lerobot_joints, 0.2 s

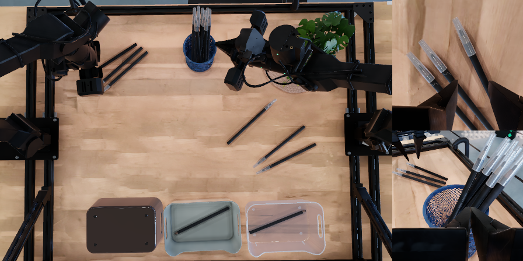R joints -30 98 44 31 -6 -3, 225 -47 132, 37 84 -40, 91 -40 0, 0. L joints 50 93 54 -50 0 -136, 201 285 50, 1 0 -100, 100 9 1, 27. Camera -19 12 859, 4 1 -100, -2 -100 -1
{"right_j1.pos": -30.4, "right_j2.pos": 98.2, "right_j3.pos": 43.5, "right_j4.pos": 31.3, "right_j5.pos": -6.4, "right_j6.pos": -3.2, "right_grip.pos": 0, "left_j1.pos": 50.3, "left_j2.pos": 92.7, "left_j3.pos": 53.7, "left_j4.pos": -50.2, "left_j5.pos": 0.3, "left_j6.pos": -135.8, "left_grip.pos": 34}

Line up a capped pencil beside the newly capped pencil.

{"right_j1.pos": -30.4, "right_j2.pos": 98.2, "right_j3.pos": 43.5, "right_j4.pos": 31.3, "right_j5.pos": -6.4, "right_j6.pos": -3.2, "right_grip.pos": 1, "left_j1.pos": 51.9, "left_j2.pos": 93.8, "left_j3.pos": 55.5, "left_j4.pos": -51.0, "left_j5.pos": 0.7, "left_j6.pos": -157.2, "left_grip.pos": 36}
